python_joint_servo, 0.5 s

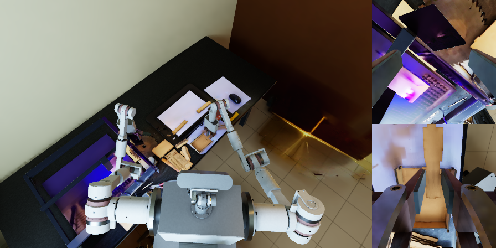R joints 153 -104 -109 -49 12 112 68, 560 -67 54, 0 -1 -100, -68 -73 1, 20. L joints -120 -88 101 -114 -13 143 -20, 467 403 145, -1 -1 -100, 2 -100 1, 78. Camera -158 36 1361, 52 4 -85, 5 -100 -1
right.servo_j([2.671, -1.808, -1.906, -0.855, 0.202, 1.961, 1.189])
right.gripper.move(0.020)
left.servo_j([-2.096, -1.537, 1.760, -1.995, -0.227, 2.496, -0.348])
left.gripper.move(0.078)

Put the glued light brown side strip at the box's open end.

right.servo_j([2.674, -1.834, -1.912, -0.820, 0.197, 1.934, 1.205])
right.gripper.move(0.009)
